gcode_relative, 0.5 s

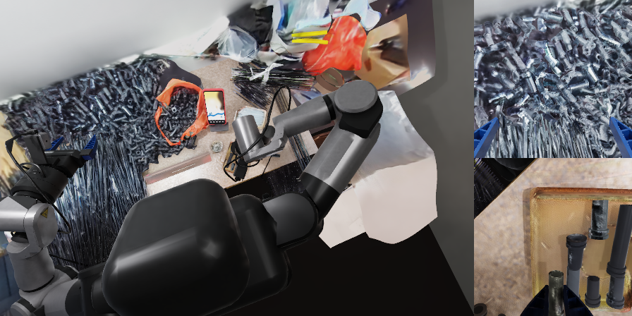R 228 -203 41, 1 0 -100, 63 77 1, 12. L 436 310 232, 77 -24 -59, -29 -96 0, 102. Camera 102 -119 875, 15 -5 -99, -35 -94 -1

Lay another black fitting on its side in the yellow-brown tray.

T1 G91 G1 X0.2 Y0.1 Z-13.7 A0.0 B-0.2 C-0.4 S26.9
T2 G91 G1 X0.0 Y0.0 Z0.0 A0.0 B0.0 C0.0 S102.2
